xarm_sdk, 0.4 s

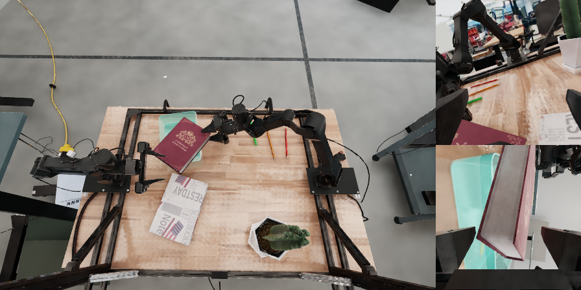R 190 64 98, -18 95 -25, -5 25 97, 80. L -4 217 199, -1 -100 -2, -94 1 -34, 80. Camera -253 10 916, 43 0 -90, 1 -100 0
right.set_servo_cartesian([189.6, 64.1, 98.4, 104.5, 0.0, -169.2])
right.set_gripper_position(850)
left.set_servo_cartesian([-3.9, 217.0, 198.5, -93.9, -70.0, -176.8])
left.set_gripper_position(850)

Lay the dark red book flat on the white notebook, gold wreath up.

right.set_servo_cartesian([188.8, 68.1, 96.9, 104.5, -0.1, -169.2])
right.set_gripper_position(408)
left.set_servo_cartesian([-3.7, 217.0, 198.3, -94.0, -70.1, -176.6])
